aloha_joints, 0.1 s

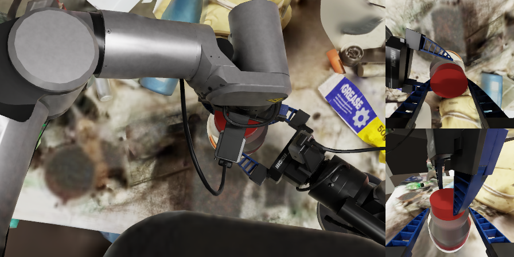R joints -9 -35 35 -70 27 -46 -46, 350 -71 96, 49 86 -14, 87 -49 1, 100. L joints -95 18 -95 -72 -87 -65 23, 360 -50 132, 0 0 -100, 11 99 0, 87. Camera 130 5 928, 23 3 -97, 13 -99 0
[-1.656, 0.317, -1.652, -1.251, -1.518, -1.140, 0.394, 0.85, -0.153, -0.616, 0.608, -1.214, 0.475, -0.797, -0.797, 0.97]

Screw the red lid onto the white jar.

[-1.634, 0.325, -1.627, -1.258, -1.544, -1.149, 0.576, 0.75, -0.153, -0.616, 0.608, -1.214, 0.475, -0.797, -0.797, 0.87]
